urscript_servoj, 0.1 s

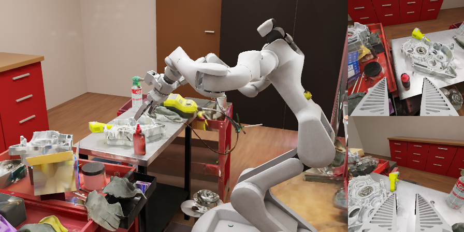R joints -35 -32 -3 -122 45 -69 -4, 671 -175 185, 80 32 -50, 37 -93 0, 48. L joints -32 87 76 -137 -135 43 55, 522 215 212, 59 -14 -80, -24 -97 0, 89. Camera -211 1664 797, 35 -87 -34, -93 -37 0
servoj([-0.6057, -0.5649, -0.0452, -2.1258, 0.7923, -1.2054, -0.0668]) # right
rq_move(152) # right
servoj([-0.5567, 1.5255, 1.3184, -2.3997, -2.3565, 0.7572, 0.9537]) # left
rq_move(66) # left

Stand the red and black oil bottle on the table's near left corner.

halt
